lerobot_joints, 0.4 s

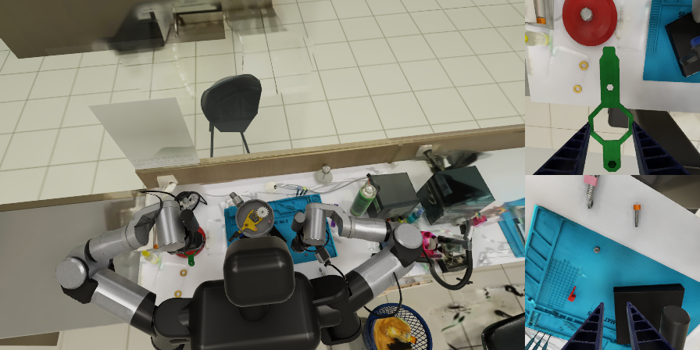R joints -57 -78 43 -141 -85 90 137, 249 -199 171, 0 0 -100, -50 87 0, 25. L joints -87 83 -38 -134 117 105 3, 236 205 324, 10 4 -99, 11 -99 -3, 45. Camera -83 -35 1323, 50 -3 -86, -11 -99 -2
{"right_j1.pos": -57.2, "right_j2.pos": -77.7, "right_j3.pos": 43.2, "right_j4.pos": -141.4, "right_j5.pos": -84.7, "right_j6.pos": 89.9, "right_j7.pos": 137.1, "right_grip.pos": 25, "left_j1.pos": -87.1, "left_j2.pos": 82.8, "left_j3.pos": -37.8, "left_j4.pos": -134.0, "left_j5.pos": 116.8, "left_j6.pos": 105.3, "left_j7.pos": 3.0, "left_grip.pos": 44}

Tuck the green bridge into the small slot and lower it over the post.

{"right_j1.pos": -57.2, "right_j2.pos": -77.7, "right_j3.pos": 43.2, "right_j4.pos": -141.4, "right_j5.pos": -84.7, "right_j6.pos": 89.9, "right_j7.pos": 137.1, "right_grip.pos": 25, "left_j1.pos": -97.6, "left_j2.pos": 70.7, "left_j3.pos": -44.7, "left_j4.pos": -126.0, "left_j5.pos": 115.9, "left_j6.pos": 107.0, "left_j7.pos": 8.7, "left_grip.pos": 0}
